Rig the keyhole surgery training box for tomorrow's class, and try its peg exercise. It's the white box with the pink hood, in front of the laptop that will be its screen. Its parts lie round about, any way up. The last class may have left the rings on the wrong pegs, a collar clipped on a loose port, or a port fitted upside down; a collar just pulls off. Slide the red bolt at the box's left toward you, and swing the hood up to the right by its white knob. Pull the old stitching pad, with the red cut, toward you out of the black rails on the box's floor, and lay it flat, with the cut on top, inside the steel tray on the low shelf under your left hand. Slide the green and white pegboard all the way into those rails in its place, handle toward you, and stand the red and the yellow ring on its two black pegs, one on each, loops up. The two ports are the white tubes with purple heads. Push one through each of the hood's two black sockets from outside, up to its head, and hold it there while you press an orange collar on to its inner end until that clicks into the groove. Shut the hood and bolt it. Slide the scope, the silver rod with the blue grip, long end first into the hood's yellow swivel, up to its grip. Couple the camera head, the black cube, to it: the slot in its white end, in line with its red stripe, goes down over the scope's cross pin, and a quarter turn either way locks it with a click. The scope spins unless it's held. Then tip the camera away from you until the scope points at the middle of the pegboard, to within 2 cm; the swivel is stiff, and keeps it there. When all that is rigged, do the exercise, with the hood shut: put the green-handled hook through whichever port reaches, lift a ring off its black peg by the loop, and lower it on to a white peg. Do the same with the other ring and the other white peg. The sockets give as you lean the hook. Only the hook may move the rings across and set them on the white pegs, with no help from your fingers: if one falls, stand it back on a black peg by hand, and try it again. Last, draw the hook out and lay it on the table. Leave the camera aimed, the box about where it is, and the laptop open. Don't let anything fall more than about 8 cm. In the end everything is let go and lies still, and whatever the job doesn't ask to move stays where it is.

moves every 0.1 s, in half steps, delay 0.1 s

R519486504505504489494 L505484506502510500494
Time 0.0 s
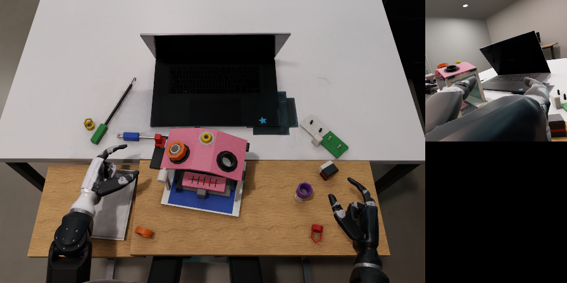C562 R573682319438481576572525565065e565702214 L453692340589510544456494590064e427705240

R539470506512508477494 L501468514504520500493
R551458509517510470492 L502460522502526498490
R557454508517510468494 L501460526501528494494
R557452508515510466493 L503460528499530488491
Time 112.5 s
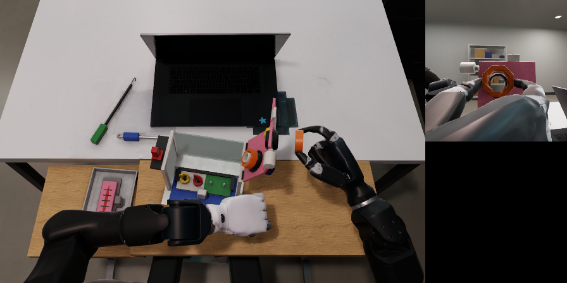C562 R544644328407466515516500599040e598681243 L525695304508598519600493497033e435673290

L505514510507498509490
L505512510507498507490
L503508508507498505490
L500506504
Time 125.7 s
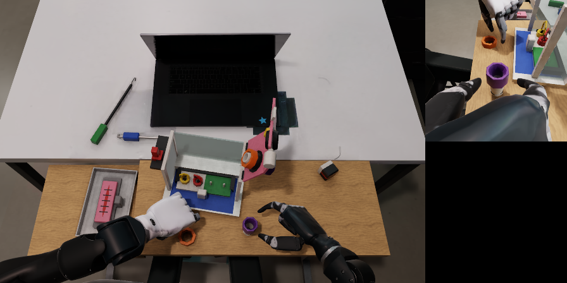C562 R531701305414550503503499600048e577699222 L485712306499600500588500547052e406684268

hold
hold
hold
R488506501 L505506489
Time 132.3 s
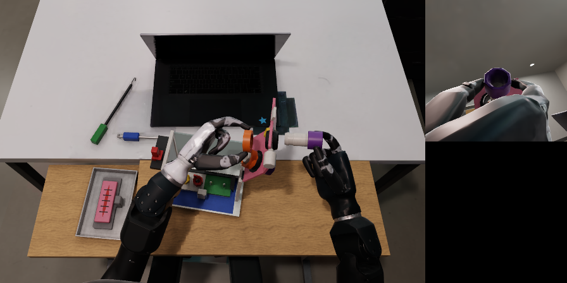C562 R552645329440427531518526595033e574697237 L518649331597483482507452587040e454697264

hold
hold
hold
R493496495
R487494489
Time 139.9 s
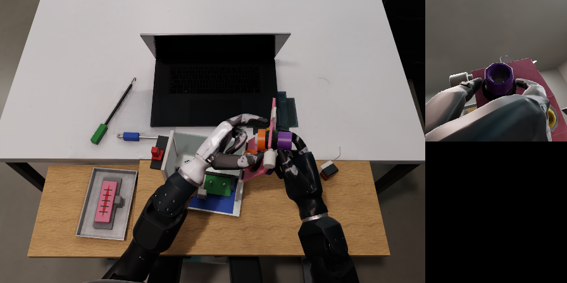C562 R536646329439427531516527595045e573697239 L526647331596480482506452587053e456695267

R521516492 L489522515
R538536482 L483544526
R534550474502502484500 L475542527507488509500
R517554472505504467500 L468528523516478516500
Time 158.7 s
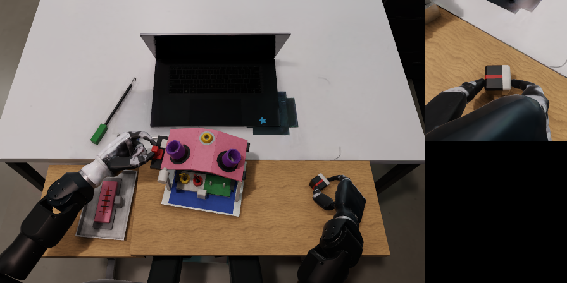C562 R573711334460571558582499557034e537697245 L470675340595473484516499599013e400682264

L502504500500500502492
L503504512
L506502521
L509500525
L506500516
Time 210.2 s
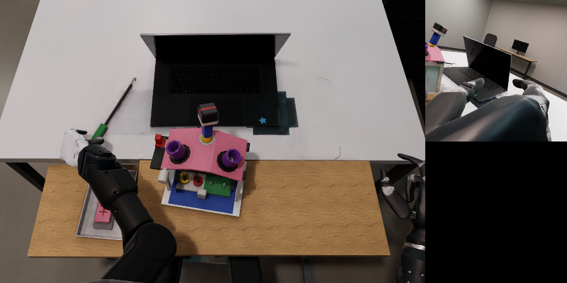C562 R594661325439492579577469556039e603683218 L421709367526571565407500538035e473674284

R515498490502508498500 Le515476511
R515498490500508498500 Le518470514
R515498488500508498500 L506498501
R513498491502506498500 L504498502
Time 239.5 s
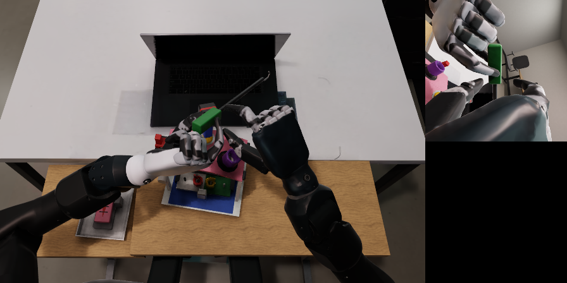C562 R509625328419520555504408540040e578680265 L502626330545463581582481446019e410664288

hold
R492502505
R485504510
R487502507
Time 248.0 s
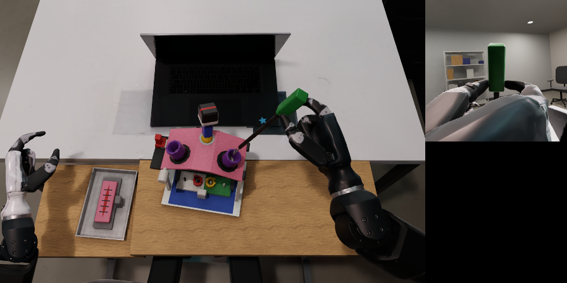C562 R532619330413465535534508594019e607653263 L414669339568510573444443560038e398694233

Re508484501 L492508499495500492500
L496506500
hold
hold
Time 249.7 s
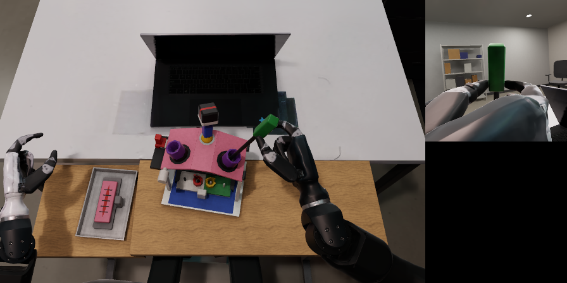C562 R524643332413466537535510593019e600667260 L413670339568508573442446561038e398694233

R507554509490494525490
R509556509491492527490
R505558510490492525490
R497556506490492521490
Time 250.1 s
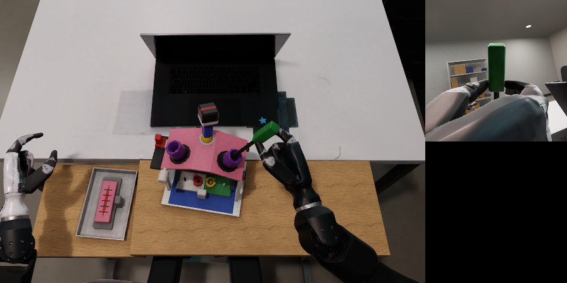C562 R526651334418455534529518594019e596674256 L413670339568508573442446561038e398694233

R492546503492494519490
R494528501495496511490e470538479
R490524499497496508490e470538477
R492522497499498508490
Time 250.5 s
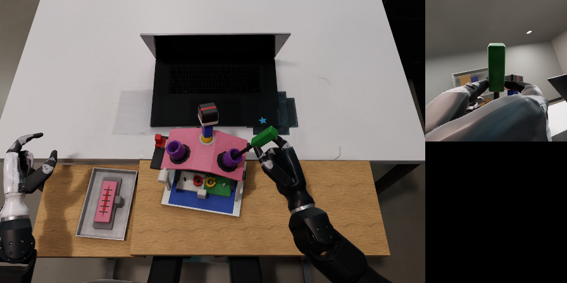C562 R526658336421448533524525594019e592680253 L413670339568508573442446561038e398694233

R487524495497496508490
R487520495499496506490
R490516497499496506490e472526485
R490518497499496506490e468530481
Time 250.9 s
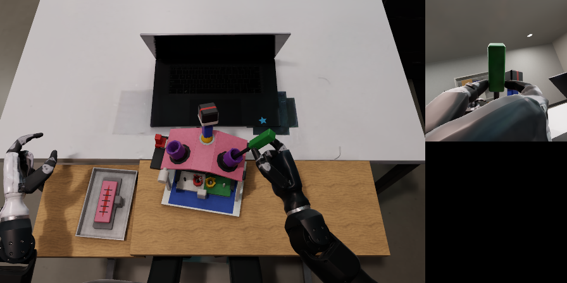C562 R525661336423445533521526594019e589684251 L413670339568508573442446561038e398694233

R490520497499498506490
R489516495
R491508495
R495502494
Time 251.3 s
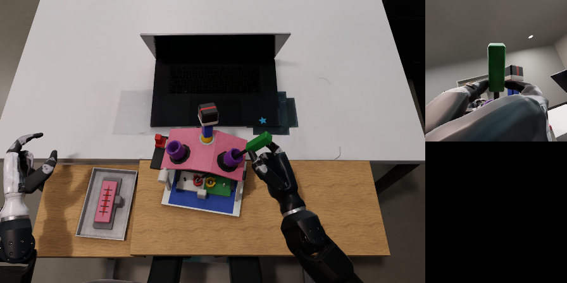C562 R523664336424443532519528594019e585687249 L413670339568508573442446561038e398694233

R496500496
R496500496
R496500496
R496502496
R498502496
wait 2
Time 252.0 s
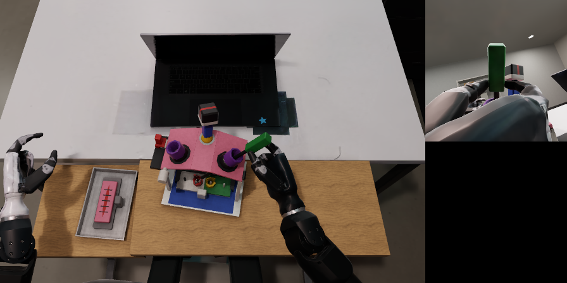C562 R523664335424443532519528594019e584688249 L413670339568508573442446561038e398694233

hold
R492504497502502496490
R483508496503506490490
R479514494503506488490
R477518494503506488490
R483514496505506489490e475518487
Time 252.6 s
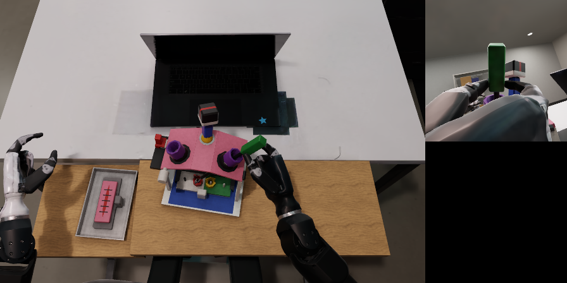C562 R520665334421448533525522594019e582689248 L413670339568508573442446561038e398694233

R489508495507506491490e474520485
R499500494508508497490
R505496493508508499490
R514490497507504505490
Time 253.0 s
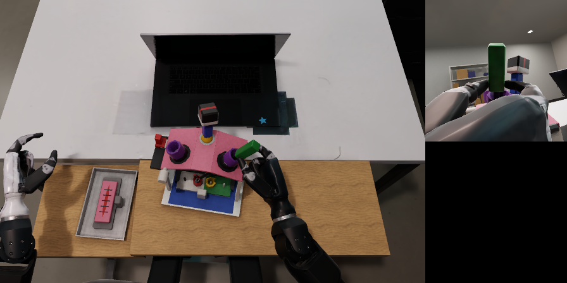C562 R518666333420450533529516594019e579691246 L413670339568508573442446561038e398694233

R520484500503502510490
R526486501501500514490
R526486499502498516490e484514482
R524490500501500512490e478518480
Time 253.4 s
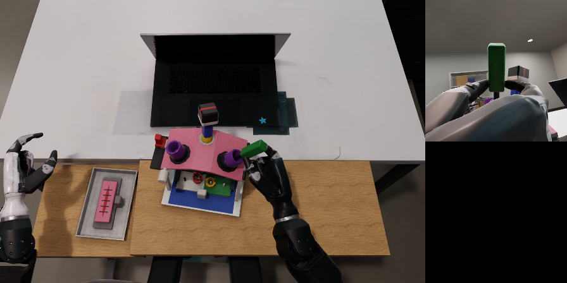C562 R522662332424443531528514595019e579692245 L413670339568508573442446561038e398694233

R520496500501502512490
R514498499501500512490
R510500501499500508490
R506500501
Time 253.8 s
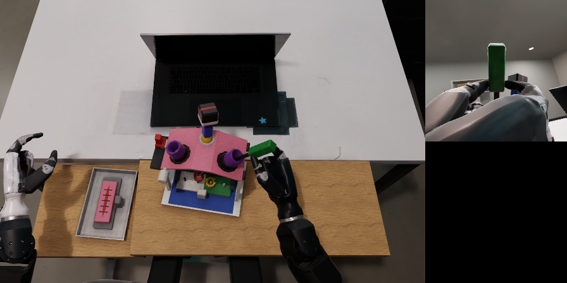C562 R525661332428438530527515595019e576694242 L413670339568508573442446561038e398694233

Re487508493
Re487506493
hold
hold
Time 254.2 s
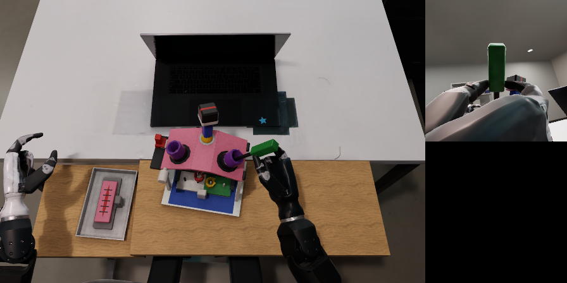C562 R526661332429437531527516595019e575695242 L413670339568508573442446561038e398694233

hold
hold
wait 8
R496504504498496500490
R495510507494494503490
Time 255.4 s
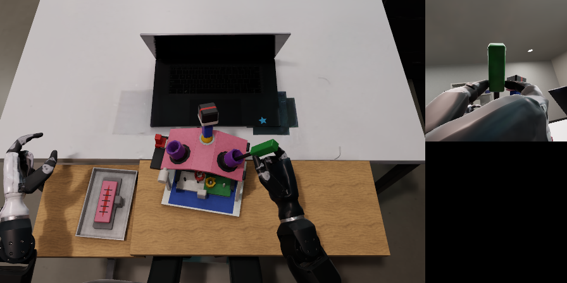C562 R525661332428437530526516595019e575695242 L413670339568508573442446561038e398694233

R491512507494496497490
R488508505495500492490
R486506505497502490490e488504499
R484506504499502490490e486506499
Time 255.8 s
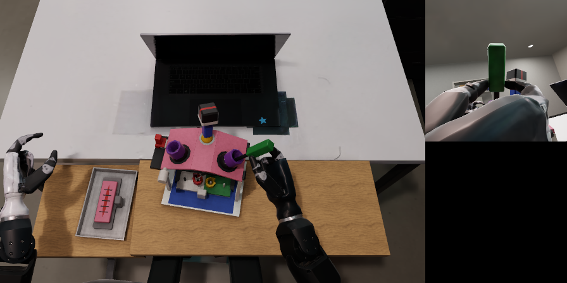C562 R523664333426440531525519595019e574695242 L413670339568508573442446561038e398694233

R484508504501498490490
R484510504503492488490
R484512504505490485490
R488510505507490485490
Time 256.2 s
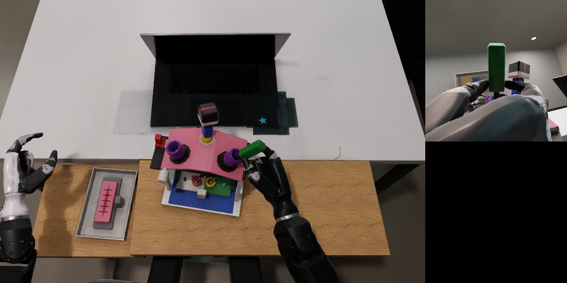C562 R520665333421445529524516596019e573695243 L413670339568508573442446561039e398694233

R494504501511492489490
R498500498515494490490e495498507
R504496500510498497490e488504499
R512490503505500506490
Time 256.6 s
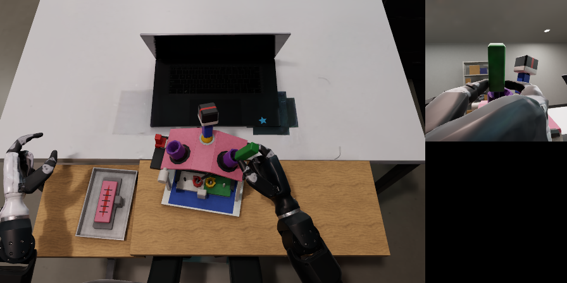C562 R518666332416450520519507598019e575694245 L413670339568508573442446561039e398694233

R516486500503500512490
R522486500501500514490
R524490500499500514490
R524490500501500514490e479512488
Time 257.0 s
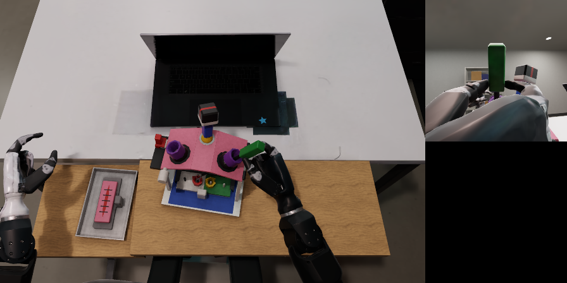C562 R521663332419444518518506598019e573695244 L413670339568508573442446561039e398694233

R522492500501502514490e473514487
R518496502499502514490
R512500501499500510490
R510498501501500506490
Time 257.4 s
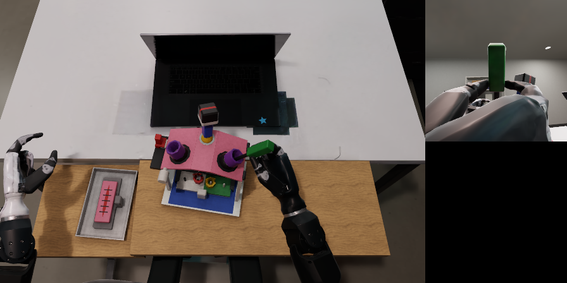C562 R524661332423438517517506598019e570696243 L413670339568508573442446561039e398694233

R506498501e488504497
R504500502e488504497
hold
hold
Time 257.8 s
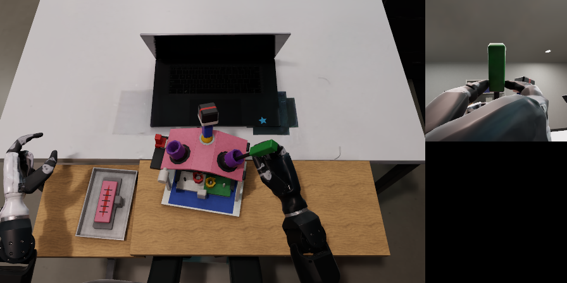C562 R525661332425436517517506598019e568697242 L413670339568508573442446561039e398694233

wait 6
R501498494506506501490
R505496485512510503490
R506500481515514505490
R506502483515514505490e443518478
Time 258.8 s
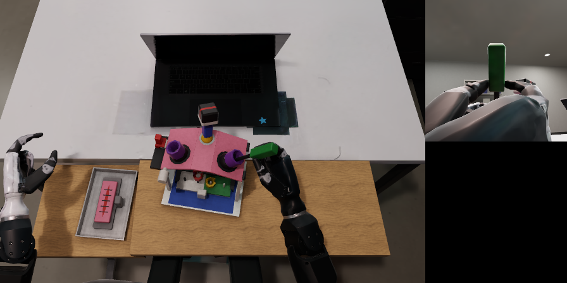C562 R525661330426435516521501598019e566698241 L413670339568508573442446561039e398694233

R502500484514514503490e437518478
R502496484512516503490
R498494482512514495490
R496488482511512489490
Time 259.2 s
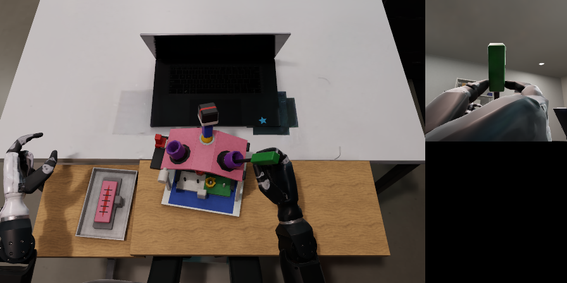C562 R526660327427434516530491595019e558700237 L413670339568508573442446561039e398694233

R496484482511510485490e470506485
R494484482509510485490e468506485
R493484489505508485490
R489484491500506484490
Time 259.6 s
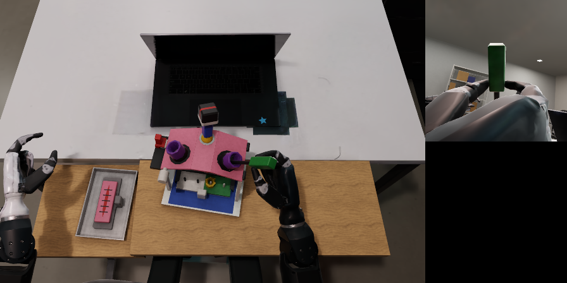C562 R524657324421441518535481592019e555701235 L413670339568508573442446561039e398694233

R489482493500504480490
R489480493502502480490
R487480495502502478490e509498505
R485482495500502478490e507498507
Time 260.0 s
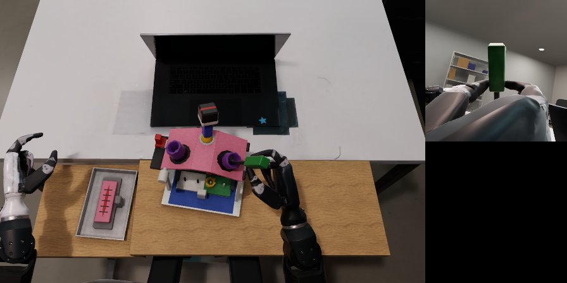C562 R521655323414454521534477591019e556701235 L413670339568508573442446561039e398694233

R484482498500500480490
R484482498500500480490
R482482502496498478490
R482482504494498481490
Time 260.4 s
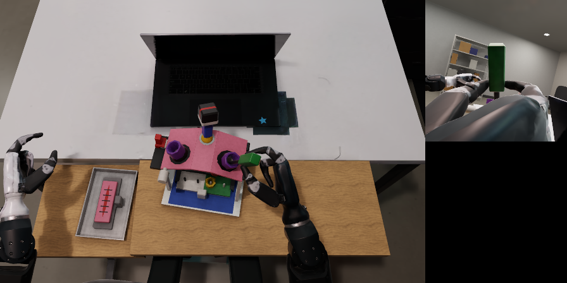C562 R519653324409465523532476592019e558701236 L413670339568508573442446561039e398694233

R482480506494496481490
R483482508492496481490
R483482510492496481490
R481482510490496483490
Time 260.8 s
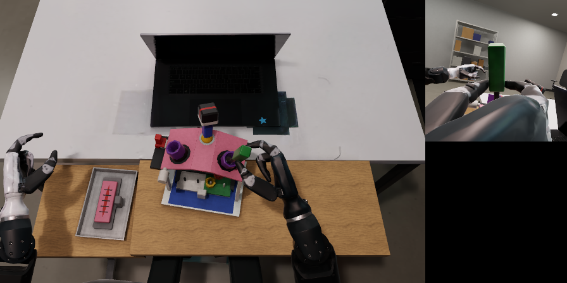C562 R516652326405478524528480594019e561699241 L413670339568508573442446561039e398694233

R483484512488496485490
R485484514489496487490
R490484517487496491490
R492484519485496495490
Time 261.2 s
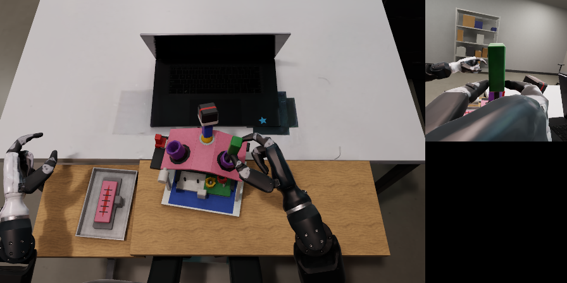C562 R513651329404489524525488596019e567694249 L413670339568508573442446561039e398694233

R496488519481498496490e677376583
R499504514484496482490
R505496514492496483490
R501492514493498493490
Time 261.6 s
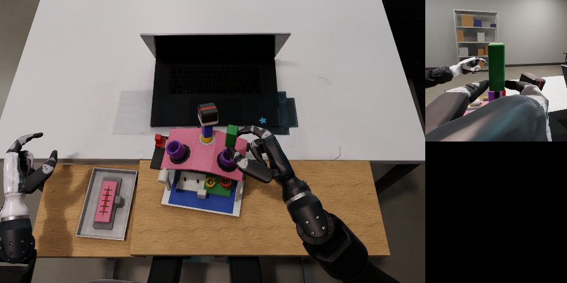C562 R512650332403492524524500597019e587679260 L413670339568508573442446561039e398694233

R502496516489500495490
R502496518487500495490e527446531
R503494512496500496490
R505494506
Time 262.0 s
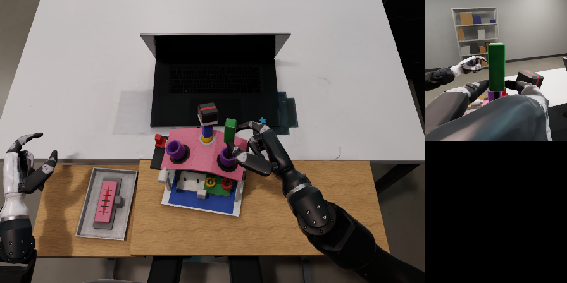C562 R511650334403496523523507597019e591671265 L413670339568508573442446561039e398694233

R504496504
R504498502
R504498502
R504498502
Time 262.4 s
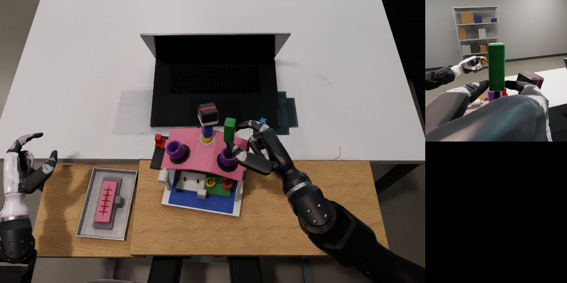C562 R511650334403496523523507597019e592670266 L413670339568508573442446561039e398694233

R504498502
R502498502
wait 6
R502502500500500502490
R506504499501502506490
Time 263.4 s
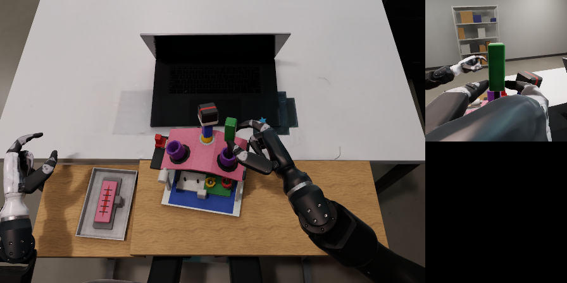C562 R512649335403496523523506597019e592670265 L413670339568508573442446561039e398694233

R506506497501502508490
R506512497501502508490e516488496
R500516500498502504490e519478506
R494522501497502494490
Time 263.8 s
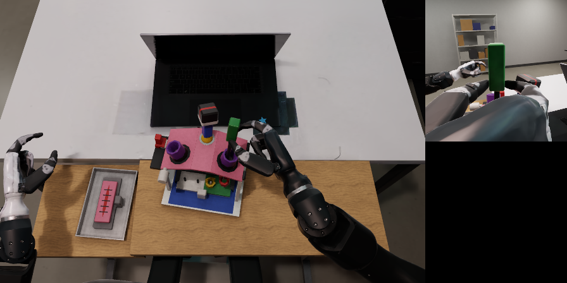C562 R513651334404491525524507597019e593670265 L413670339568508573442446561039e398694233

R492516499
R494522497
R496530496e510488501
R498536498e510486503
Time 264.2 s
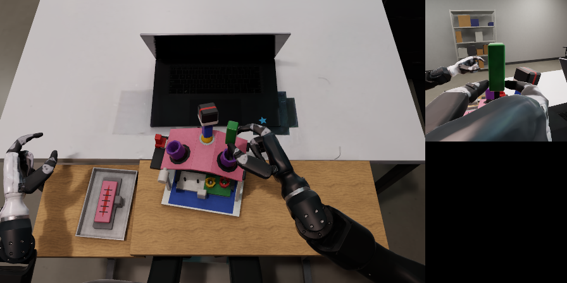C562 R512653334404492526525506597019e594668265 L413670339568508573442446561039e398694233

R498532502496498498490
R501518506494500501490
R499510506488500501490
R499508508486498503490e505480514
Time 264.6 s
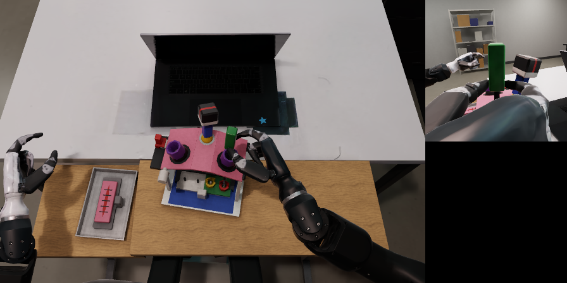C562 R512659335404493526526509596019e595666266 L413670339568508573442446561039e398694233

R501500510486498503490e508472517
R503494512488500503490
R503482512490500503490
R501476512490500503490e508462521
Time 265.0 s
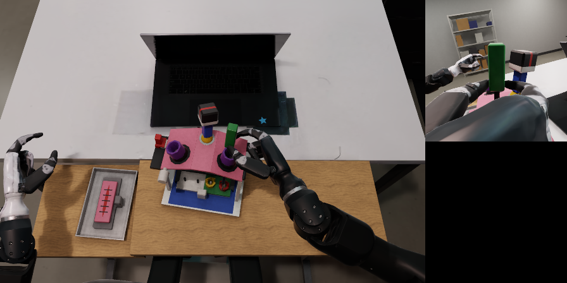C562 R512660337404493526524521595019e596662268 L413670339568508573442446561039e398694233

R503470514492500503490e510452523
R504466516494498501490
R504466516492498503490
R504470518490500503490
